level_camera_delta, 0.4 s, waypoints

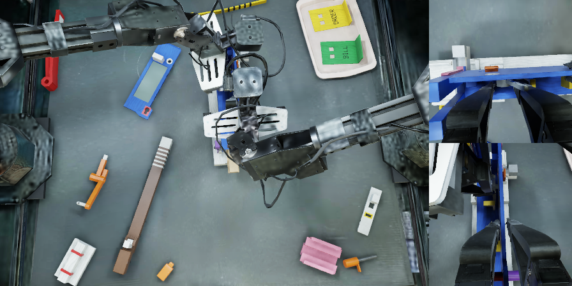R 44 747 278, -7 66 75, 100 1 9, 5. L 18 769 348, 41 91 3, 10 -1 -100, 19. Camera 874, -1 97 24, 100 1 0

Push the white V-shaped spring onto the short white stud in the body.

R500500500500500500495 L505500500499500500481
